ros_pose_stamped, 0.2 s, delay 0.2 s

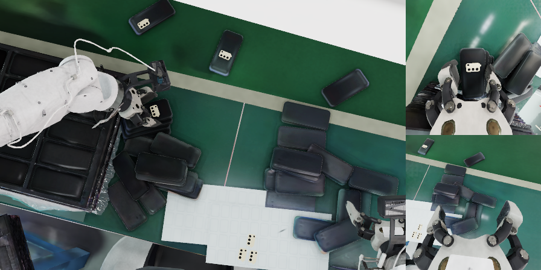R 354 -349 163, 78 22 -58, 27 -96 0, 120. L 453 184 25, 8 -51 -86, -82 -52 23, 59. Camera 237 2 1148, 17 4 -99, 24 -97 0
right_pose: {position: {x: 0.3537, y: -0.3488, z: 0.1633}, orientation: {x: -0.881, y: -0.122, z: -0.453, w: 0.062}}
right_gripper: {position: 0.1202}
left_pose: {position: {x: 0.4527, y: 0.1839, z: 0.0249}, orientation: {x: 0.858, y: -0.438, z: 0.158, w: 0.216}}
left_gripper: {position: 0.0591}

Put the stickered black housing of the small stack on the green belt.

left_pose: {position: {x: 0.4540, y: 0.1826, z: 0.0303}, orientation: {x: 0.858, y: -0.439, z: 0.160, w: 0.211}}
left_gripper: {position: 0.0466}
